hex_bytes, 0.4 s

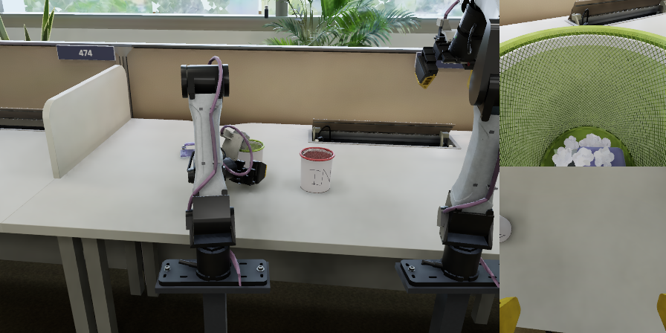R 434 227 977, -2 88 47, 100 1 2, 94. L -8 495 1153, 58 22 78, 80 -1 -59, 94. Camera 536, 0 40 92, 100 0 0

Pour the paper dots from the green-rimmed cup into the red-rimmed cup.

7F477B84F8588288770E48007F87FC80C7FF7FD10D
